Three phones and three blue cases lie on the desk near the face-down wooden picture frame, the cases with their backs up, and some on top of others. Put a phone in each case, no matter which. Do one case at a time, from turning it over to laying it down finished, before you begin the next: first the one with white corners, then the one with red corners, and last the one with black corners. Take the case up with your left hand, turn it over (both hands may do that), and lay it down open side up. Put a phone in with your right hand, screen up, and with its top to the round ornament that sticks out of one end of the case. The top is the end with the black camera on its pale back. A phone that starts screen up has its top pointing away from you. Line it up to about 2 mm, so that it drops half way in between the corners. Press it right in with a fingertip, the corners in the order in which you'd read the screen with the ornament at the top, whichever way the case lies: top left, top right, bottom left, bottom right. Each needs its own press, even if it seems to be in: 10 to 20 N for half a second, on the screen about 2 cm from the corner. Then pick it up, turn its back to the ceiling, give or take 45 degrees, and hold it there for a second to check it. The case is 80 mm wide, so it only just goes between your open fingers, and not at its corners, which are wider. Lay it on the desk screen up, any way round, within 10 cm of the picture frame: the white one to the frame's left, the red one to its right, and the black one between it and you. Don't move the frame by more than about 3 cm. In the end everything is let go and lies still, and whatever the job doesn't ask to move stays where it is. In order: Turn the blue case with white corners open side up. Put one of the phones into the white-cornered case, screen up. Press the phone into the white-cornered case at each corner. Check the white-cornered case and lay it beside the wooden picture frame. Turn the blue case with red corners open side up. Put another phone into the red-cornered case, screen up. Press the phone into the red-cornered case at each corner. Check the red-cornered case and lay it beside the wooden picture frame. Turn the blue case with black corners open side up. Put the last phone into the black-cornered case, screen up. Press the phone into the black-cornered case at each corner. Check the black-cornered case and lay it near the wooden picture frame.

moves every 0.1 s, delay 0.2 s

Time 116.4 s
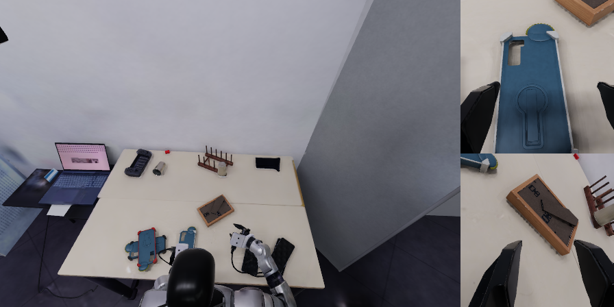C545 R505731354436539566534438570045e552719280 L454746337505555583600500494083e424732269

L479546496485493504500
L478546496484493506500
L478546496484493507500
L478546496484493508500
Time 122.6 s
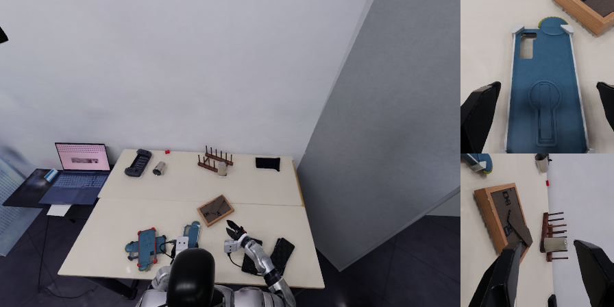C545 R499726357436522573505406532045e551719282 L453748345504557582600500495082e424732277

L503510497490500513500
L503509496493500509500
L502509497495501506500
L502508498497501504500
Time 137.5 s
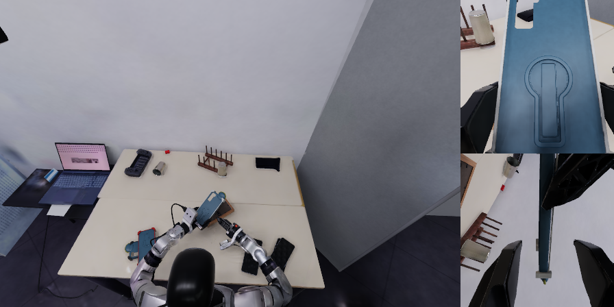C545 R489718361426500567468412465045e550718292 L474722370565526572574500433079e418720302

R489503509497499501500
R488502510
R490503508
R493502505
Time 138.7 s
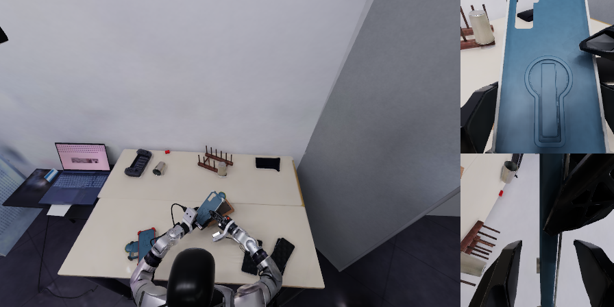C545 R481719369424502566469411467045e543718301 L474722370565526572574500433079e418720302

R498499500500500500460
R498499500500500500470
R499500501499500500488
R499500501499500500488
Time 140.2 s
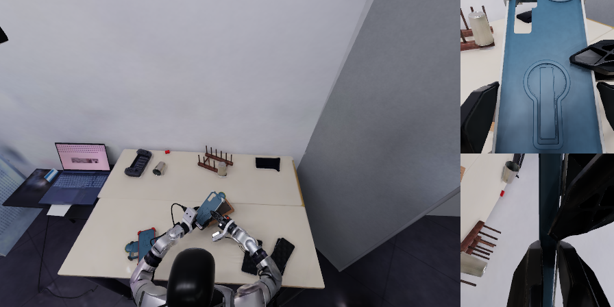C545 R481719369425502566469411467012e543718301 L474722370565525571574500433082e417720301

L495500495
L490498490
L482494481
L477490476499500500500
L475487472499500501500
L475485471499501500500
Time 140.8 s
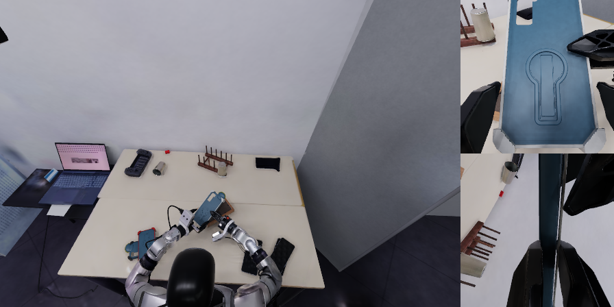C545 R481719369424502565469411467012e543718301 L470721365565527571574500433082e414719298

L479487476499501500500
L480487478499501500500
L479487478498501500500
R500500501482500515490 L484491485
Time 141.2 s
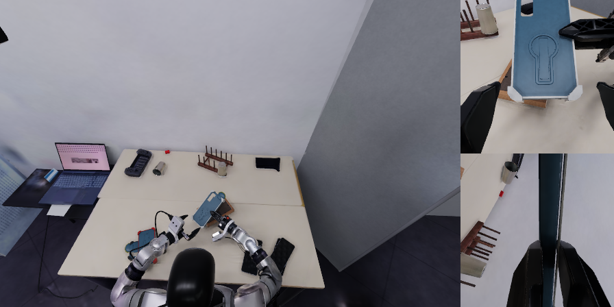C545 R481719369424502565469411467012e543719301 L461718356565529570573500432082e406715289

R500500501465500529490 L492494495
R500500500453500540490 L497498500
R500498499452500542490 L497501501
R500497499452500543490 L496502501
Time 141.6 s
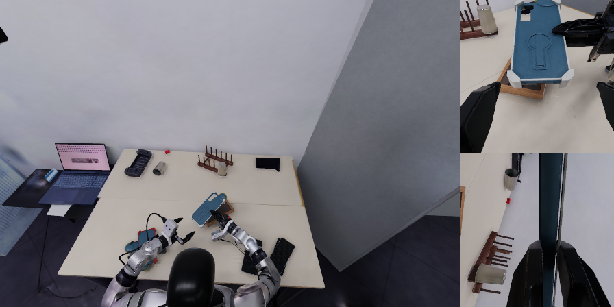C545 R481719370425503566488401491012e541720301 L457714351567530569572499430082e403712284

R500497499451500543490 L496502501
R499497498451500543490 L497502501
R498496498452499543490 L498501501
R498497497452499543490 L498501500
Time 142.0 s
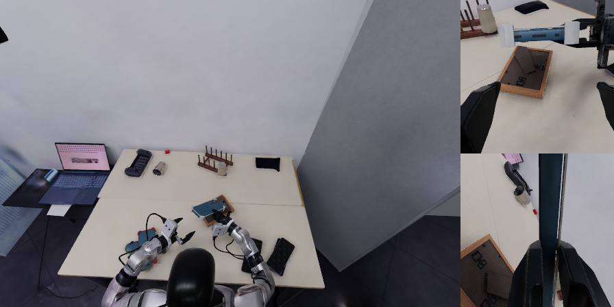C545 R481719370426503567538420546012e536725298 L457714351566530569572499431082e403712284

R497498497452498542490
R496499496452498542490
R496499495452498542490
R495497495453498542490 L508500509501500500500
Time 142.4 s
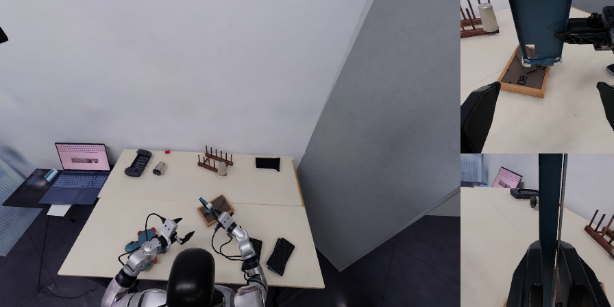C545 R482719371426503567566486574013e530728297 L457715351566530569572499431082e403712284

R494496495453497542490 L517499518502500499500
R494496495459497538490 L522501523502500498500
R494498494467496531490 L520506522
R494498495475497524490 L517507519500499500500
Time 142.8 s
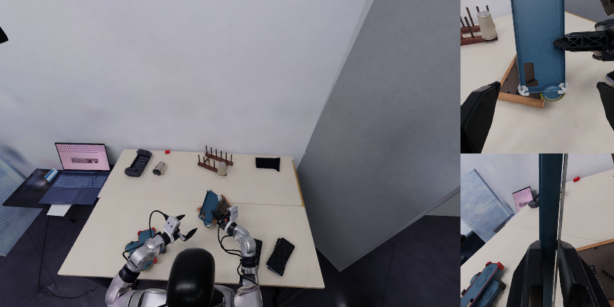C545 R482719371426503568556560558013e522729298 L461713355567527569572499430082e405713288

R493496495480497519490 L514505516
R493495496489497512490 L509504510
R492495495496496506490 L507502508501500500500
R492495496501496502490 L507500507
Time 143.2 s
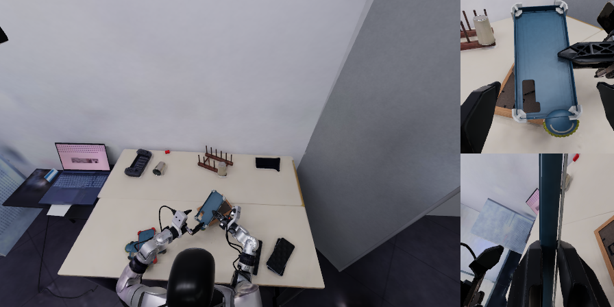C545 R483720371427503568535588533013e515729300 L466714361567526569572498431082e409715296

R491493496502496501490 L508498508
R490493496502496501490 L508497508
R490493497502496501490 L508498507503500499500
R492495497502497500490 L508497507
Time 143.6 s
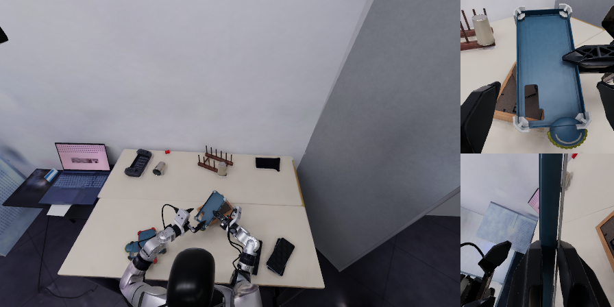C545 R484720370426503568532590530013e515729300 L468715364567526569572497431082e411716298

R495497498 L508496507
R498497499 L506496505
R499498500 L504497502
L503497501
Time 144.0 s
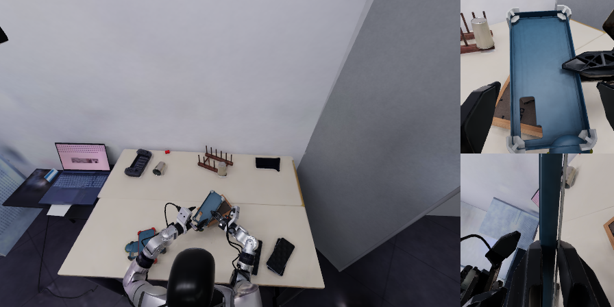C545 R481719370424502565531589533013e515729301 L470715366567525570572497431082e413716300

L503496501
L503496501
L503496501
L502497500
L501498500
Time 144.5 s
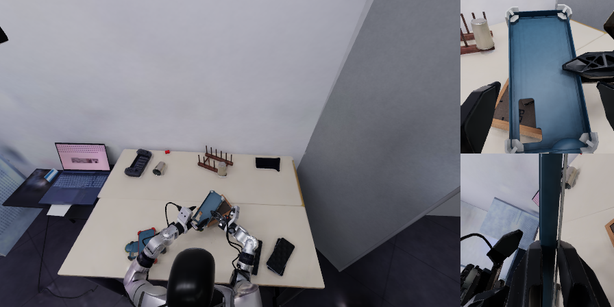C545 R481718370424502565531589533013e515729301 L471715366567524570573498431082e413716301

L501498500
hold
hold
hold
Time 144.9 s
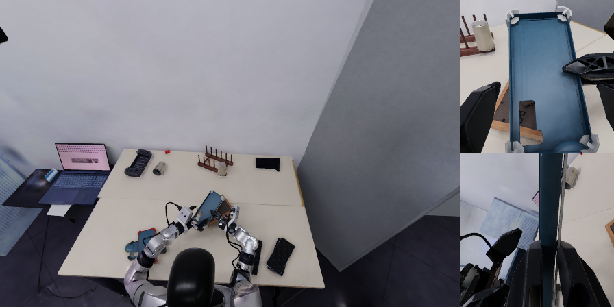C545 R481718370424502565531589533013e515728301 L471714366567524570573498431082e414716301

hold
L501501500501497503500
L503502500501493506500
L504504501501490509500
L504507501501489510500
L504509501500492508500
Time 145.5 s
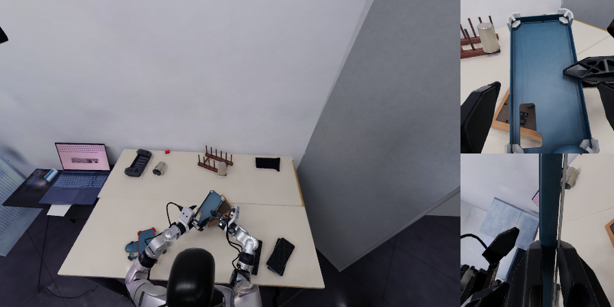C545 R481718370424502565531589533013e515728301 L472714367562524574576503435082e415717302

L503511501499495505500
L502509501499497503500
L502509501
L501509503
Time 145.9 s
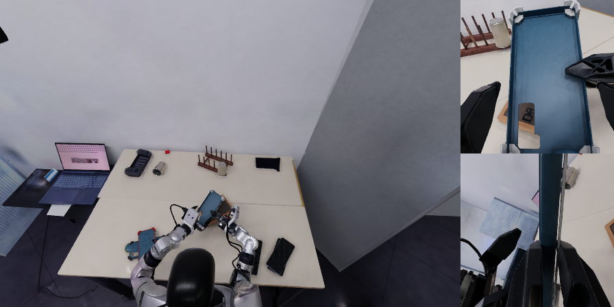C545 R481718370424502565531589533013e515728301 L473716367554528580581510442082e418718304

L501510504
L500510504
L499509504
L498507504
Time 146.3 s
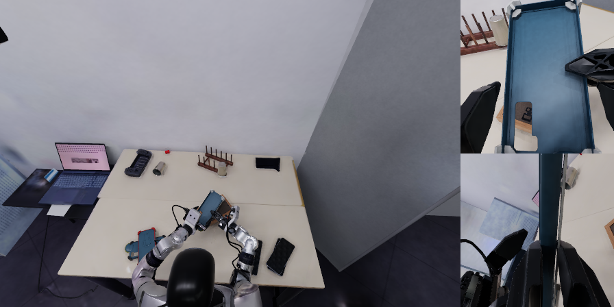C545 R481718370424502565531589533013e515728301 L474718368552528580581511443082e419719305

L497506503
L497506503497501498500
L497506503495503496500
L497506503494503494500
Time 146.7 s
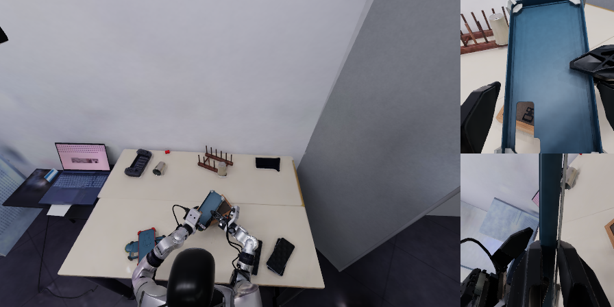C545 R481718370424502565531589533013e515728301 L474719369553528580581510443082e419719304

L497505503494504493500
L498505502494504493500
L498505502494504493500
L498504502495502495500
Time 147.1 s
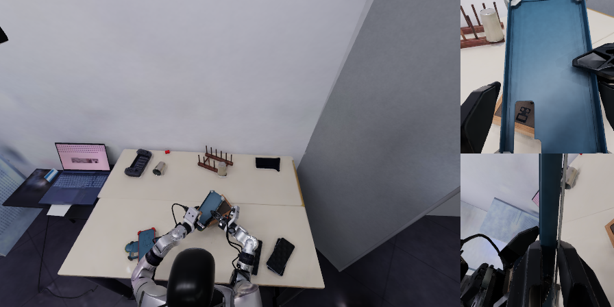C545 R481718370424502565531589533013e514728301 L474721370559529576579502438082e418719304

L497503501497500498500
L497502501
L497502501
L497502501
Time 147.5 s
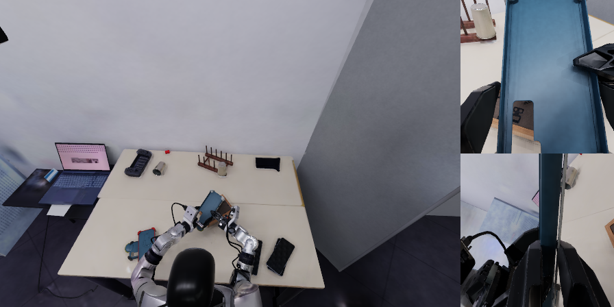C545 R481718370424502565531589533013e514728301 L474721370562529572577496436082e418719304

L497502501
L497502501
L497501501
L497501501
L498501501
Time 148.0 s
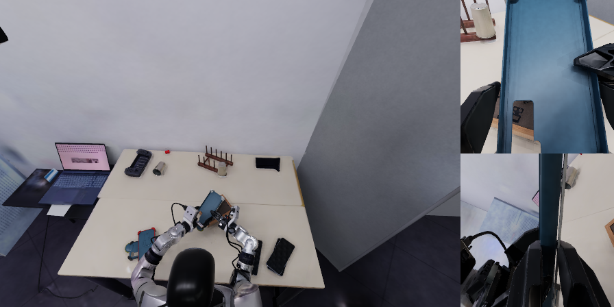C545 R481718370424502565531589533013e514728301 L474721370563529572577495436082e418719304

L498501501
L498501501
hold
L499500500500500500482
L499500500500500500482
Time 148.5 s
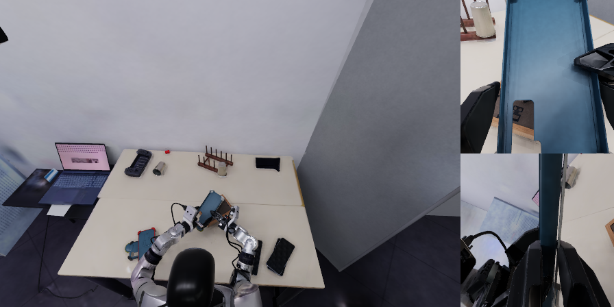C545 R481718370424502565531589533013e514728301 L474722370563530572577495436083e418719304

L498500501500499500486
L498500501500499500486
L499501501500499500486
L499500501
L499500501
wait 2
R500500500500500500528
R500500500500500500528
R500500500500500500520 L503500498
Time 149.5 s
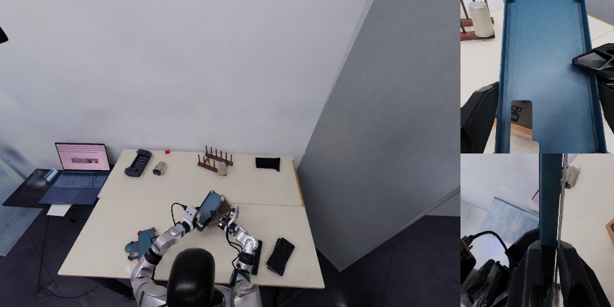C545 R481718370424502565531589533016e514728301 L474722370562530573577494436079e418719304

L508497496501504498490
L507497496501503499490
L505497497
L503498498
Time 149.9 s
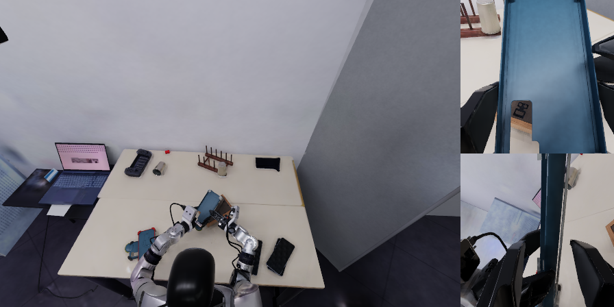C545 R481718370424502565531589533039e514728301 L473722371561531573578495438079e418719304

R511498496 L502500499
R522496492
R532494488500500500540 L500503493501504501490
R536495486499500500540 L499506486501507502490
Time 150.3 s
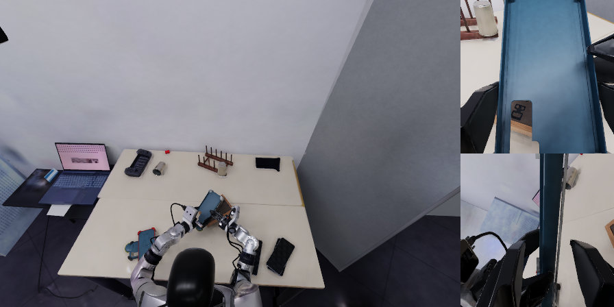C545 R483718369424502565531589534039e516728301 L473722370562530573577495437079e418719303

R529496488499500500529 L499505487501507502490
R526499491499503497510e523502491 L499507481502510503490
R527502494498506494500e525502488 L498511474502513505490
R523504500498510490500 L498515469503516507490
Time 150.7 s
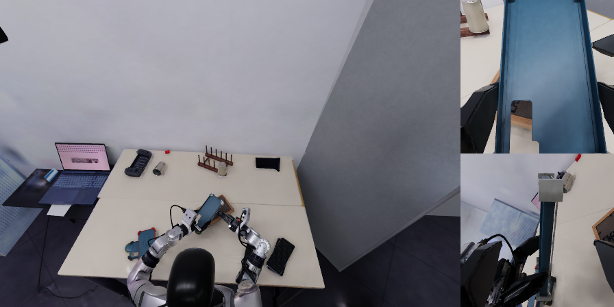C545 R495716366425503566533589533080e521728300 L473724366566531568572496431079e415718301

R516505504498513488500 L501514469503518507490
R516510508498516485500 L501514471502519507490
R517512508497517484500e500504492 L501515473501518508490
R519515508497518483500e502504491 L501516476500518508490
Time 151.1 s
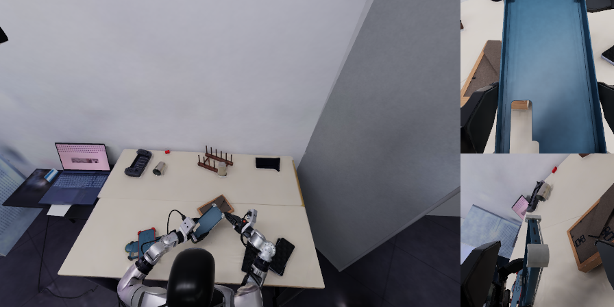C545 R502717366435513575548584527081e526729297 L473729356576535555558503418079e410716295

R519515506497517482500 L501517478499517509490
R521515502498516481500 L501518482498517510490
R522516498497515480500 L501518484498516510490
R524518495497514480500 L502519487497516511490
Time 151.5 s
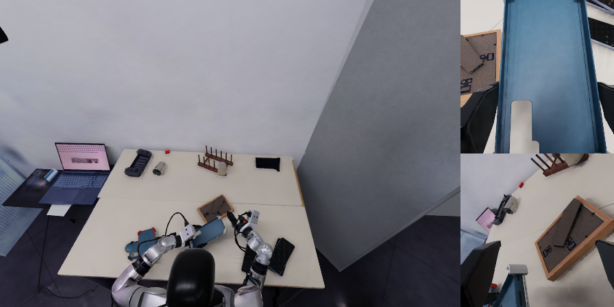C545 R508721368455526585568572514081e526730295 L474734347583543536537507407079e407713294

R525518493498513479500 L501520488496515511490
R526520489497513479500 L502519490495515512490
R527519486497513478500 L502520491494515512490
R526520480496512477500 L503520493494514512490
